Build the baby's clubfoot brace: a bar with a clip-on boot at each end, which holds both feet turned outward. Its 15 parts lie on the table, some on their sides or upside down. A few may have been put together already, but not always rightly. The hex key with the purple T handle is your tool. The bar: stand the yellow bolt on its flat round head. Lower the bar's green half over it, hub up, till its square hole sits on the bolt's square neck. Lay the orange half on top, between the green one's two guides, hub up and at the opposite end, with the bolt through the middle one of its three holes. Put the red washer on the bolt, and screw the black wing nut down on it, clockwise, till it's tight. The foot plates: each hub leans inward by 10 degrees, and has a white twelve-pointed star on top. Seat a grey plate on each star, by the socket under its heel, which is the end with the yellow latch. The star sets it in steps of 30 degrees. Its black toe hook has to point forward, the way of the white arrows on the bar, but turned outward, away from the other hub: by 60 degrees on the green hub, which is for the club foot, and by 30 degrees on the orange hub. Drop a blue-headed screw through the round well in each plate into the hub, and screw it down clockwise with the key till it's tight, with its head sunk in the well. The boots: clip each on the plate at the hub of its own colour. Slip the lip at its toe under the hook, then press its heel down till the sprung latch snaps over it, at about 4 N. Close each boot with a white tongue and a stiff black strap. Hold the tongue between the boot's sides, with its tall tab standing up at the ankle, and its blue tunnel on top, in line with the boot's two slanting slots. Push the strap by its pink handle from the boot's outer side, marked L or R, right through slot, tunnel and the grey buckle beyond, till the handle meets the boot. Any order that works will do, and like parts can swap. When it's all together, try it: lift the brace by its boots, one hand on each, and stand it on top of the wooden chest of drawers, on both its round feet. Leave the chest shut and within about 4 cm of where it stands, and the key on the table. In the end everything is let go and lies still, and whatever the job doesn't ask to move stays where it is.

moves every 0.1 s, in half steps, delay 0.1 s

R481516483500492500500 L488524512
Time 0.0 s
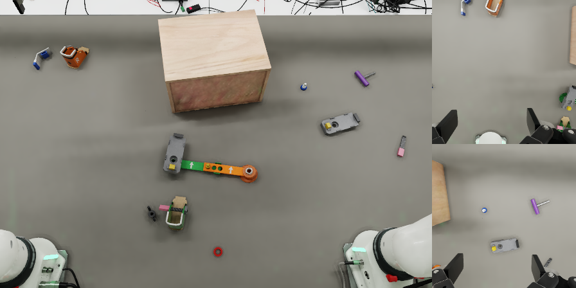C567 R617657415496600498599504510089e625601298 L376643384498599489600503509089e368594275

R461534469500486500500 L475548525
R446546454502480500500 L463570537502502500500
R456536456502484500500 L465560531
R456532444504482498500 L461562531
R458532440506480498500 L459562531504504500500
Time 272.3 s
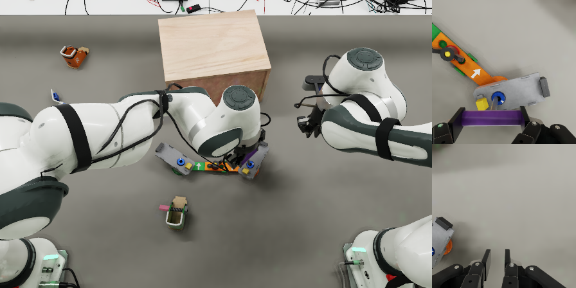C567 R576719346500600500600500503022e631593258 L527733333516599499572488568073e420619282

L508498504504526498490
L508496504504526498490
L508496502504526498490
L508496502502520498490
L508496504500514498490
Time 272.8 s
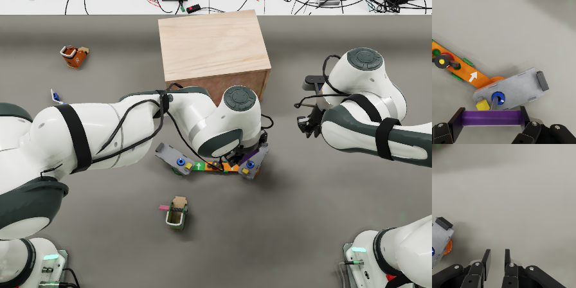C567 R576719346500600500600500503022e631593258 L528733333516599500581487558073e420619282

L506498504498510498490
L506498504498508498490
L506498504498506498490
L506498504498506498490
L506498504
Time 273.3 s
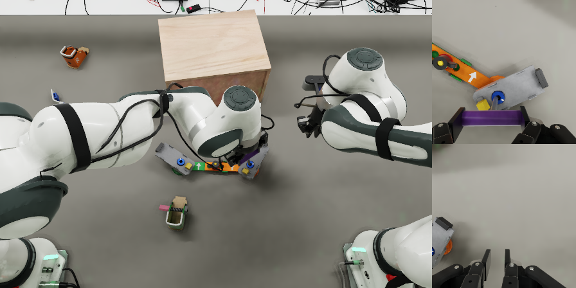C567 R576719346500600500600500503022e631593258 L528733333517599500582486555073e420619283

L506498504
L506500504
L504502502
L504504500
L502506498
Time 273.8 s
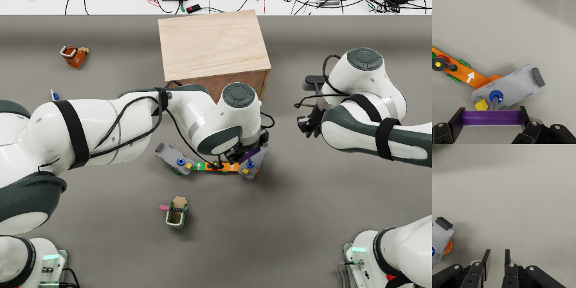C567 R576719346500600500600500503022e631593258 L528732333518598499583486554073e419619284

L502506500
L502506500
L502506500
L502506500
L502504500
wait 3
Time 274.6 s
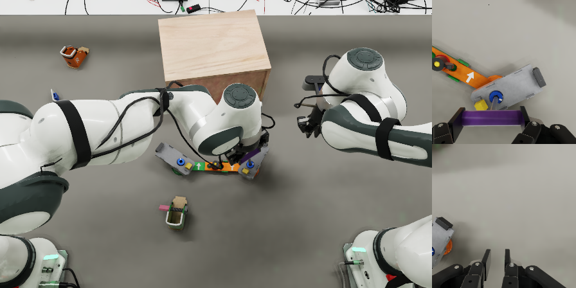C567 R576719346500600500600500503022e631593258 L529733333517598499583486554073e420619284

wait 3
L500502500
hold
L500504500
L500504500
L500506500
L500506500
L502506500
L502506500
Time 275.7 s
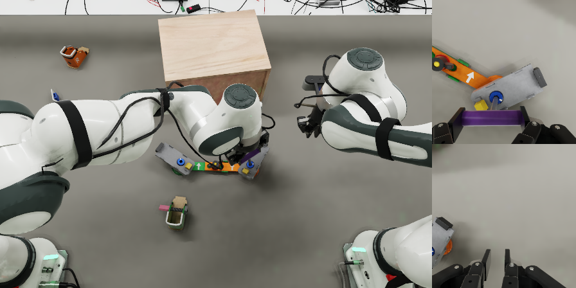C567 R576719346500600500600500503022e631593258 L528734333517599499583486554073e420620284

L502506502
L502506502
L504506502
L504506502
L504504502
L504504502
L504504502
L504504502
L504504502
L502504502
hold
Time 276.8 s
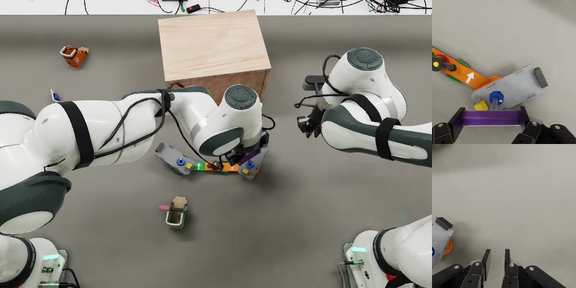C567 R576719346500600500600500503022e631593258 L529735333517599499583487554073e420620284

hold
hold
hold
L500496502
L498496502
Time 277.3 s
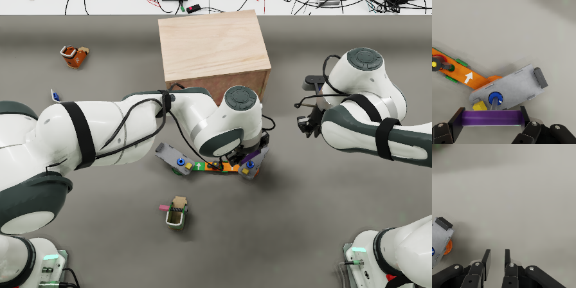C567 R576719346500600500600500503022e631593258 L529735333517599499583486554073e421620285

L498496502
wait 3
L500500500
L500504498
L500508498
L500510498
L500510498
L500510496
L502510496506528500490
L502510498510558500490
L504510496514582500490
L504510498514592498490
L504510498512596498490
L504510500512596498490
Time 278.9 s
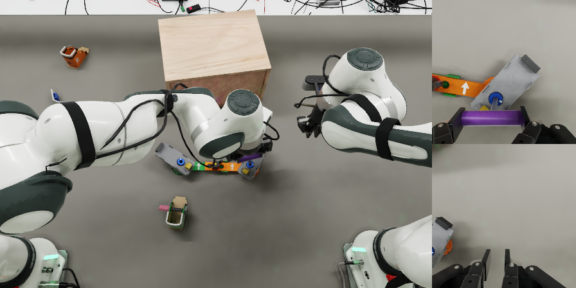C567 R576719346500600500600500503022e631593258 L529736333516599501598484510073e420621286

L504508500512598498490
L504508498512598498490
L504508498512598498490
L504508498512598500490
L504508498512598500490
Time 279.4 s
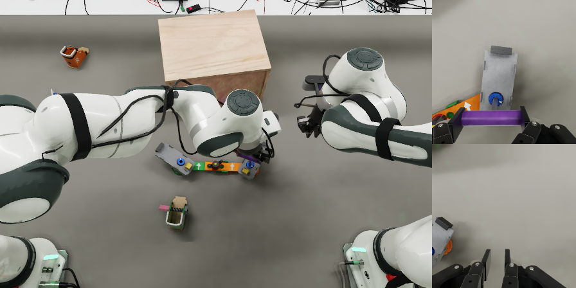C567 R576719346500600500600500503022e631593258 L530736333516599501585487449073e419621289

L504508498512600500490
L502508498512600500490
L502508496512600500490
L502508496510598500490
L502508496510598500490
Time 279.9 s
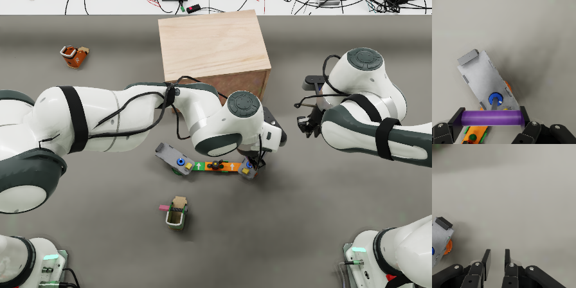C567 R576719346500600500600500503022e631593258 L530736333517599502537496407073e417622293

L500506498510598500490
L500506498512598500490
L500506496512598502490
L500506496512598502490
L498506496512600502490
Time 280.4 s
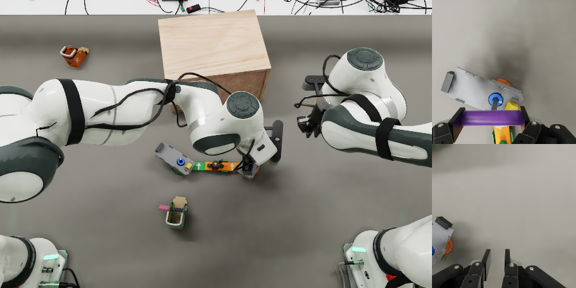C567 R576719346500600500600500503022e631593258 L530736332517599502475506403073e415623297

L498506496510600502490
L498506496510600502490
L498506498510598502490
L498504498510598500490
L498504498510598500490
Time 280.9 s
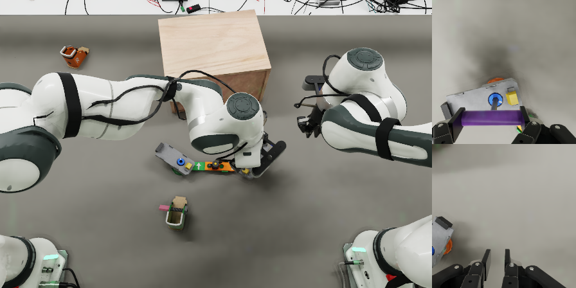C567 R576719346500600500600500503022e631593258 L530736332517599502423515438073e413625300

L498504498510598500490
L498504498510600502490
L498504498512600502490
L498504498512600502490
L496504498510598500490
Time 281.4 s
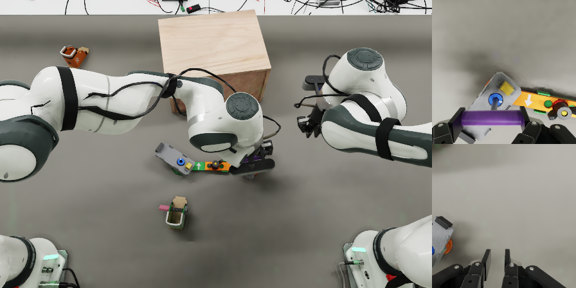C567 R576719346500600500600500503022e631593258 L530737332516599503401517498073e411627304

L496506500510598500490
L496506500510598500490
L498506500510600500490
L498506498510600502490
L498506498510598502490
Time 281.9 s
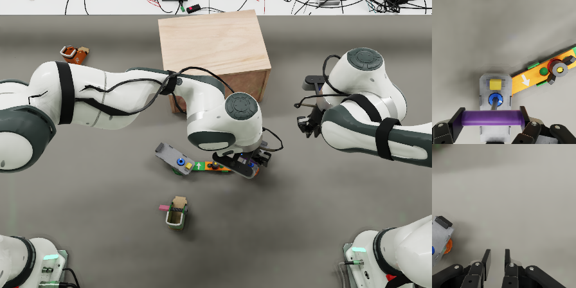C567 R576719346500600500600500503022e631593258 L529737332517599503420512559073e408629308

L498506498510598502490
L498506500510598500490
L498506500508586500490
L498506500504572500490e468566565
L500506498504564500490e448630602
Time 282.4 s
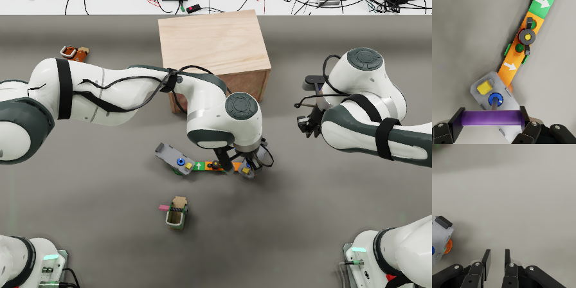C567 R576719346500600500600500503022e631593258 L529737333516599504465502594073e405636314

L500506498500558500490
L504506500490540498490
L510510506482522493490e457694581
L512512508476510491490e472634545
L510510504480506491490
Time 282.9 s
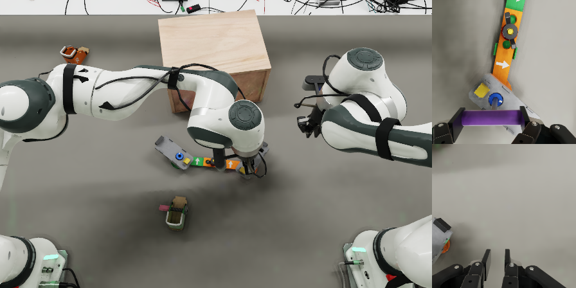C567 R576719346500600500600500503022e631593258 L528737333515599504487498599073e399657327

L506506494490508498490e496524506
L504506492496508500490e502504500
L504506490496508500490e504498498
L504506490496508500490e504498498
L504506490496508500490e504498498
L504506490496508500490e504498498
L504506490496508500490e504498498
L504506490496508500490e504498498
L504506490496508500490e504498498
L504506490496508500490e504498498
L502502492496490500490
L500498496496474500490
